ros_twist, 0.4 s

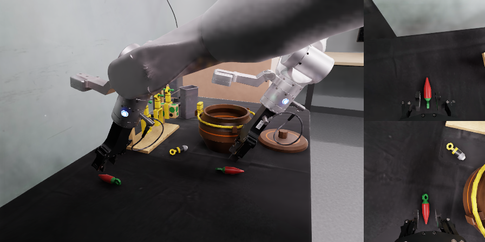R 409 139 62, 49 14 -86, 28 -96 1, 33. L 664 302 59, 50 -3 -87, -5 -100 0, 30. Camera 275 695 364, 42 -83 -37, -90 -44 -2

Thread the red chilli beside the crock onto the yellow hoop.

right_twist: {linear: {x: 0.000, y: 0.002, z: -0.016}, angular: {x: 0.01, y: 0.00, z: 0.00}}
right_gripper: {position: 0.033}
left_twist: {linear: {x: 0.000, y: 0.000, z: 0.000}, angular: {x: 0.00, y: 0.00, z: 0.00}}
left_gripper: {position: 0.030}
